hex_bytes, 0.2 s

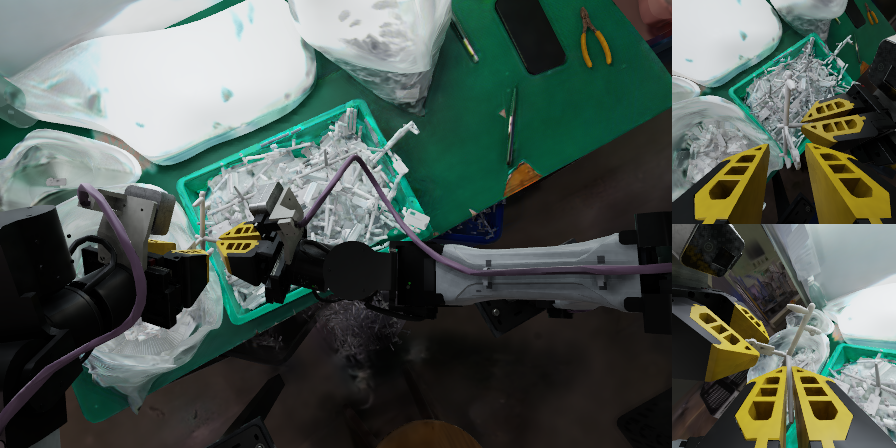R -134 526 62, -97 10 23, 25 53 81, 4. L -178 496 47, 32 83 45, 94 -23 -24, 36. Camera 749, 0 99 17, 100 0 0

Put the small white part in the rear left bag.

800800800800800800FFF8027FC7FF81580D8049E9
